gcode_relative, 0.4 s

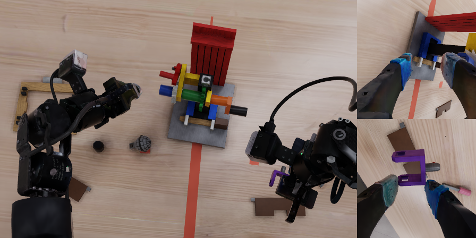R 225 -165 116, -4 9 -100, 94 -32 -7, 28. L 364 123 110, 57 -54 -62, 18 -66 73, 29. Camera 45 9 909, 33 3 -94, 9 -100 0

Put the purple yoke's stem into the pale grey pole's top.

T1 G91 G1 X-36.0 Y18.4 Z49.7 A3.2 B1.5 C-0.5 S0.0
T2 G91 G1 X7.0 Y27.0 Z-1.2 A22.7 B-7.2 C-5.7 S30.1
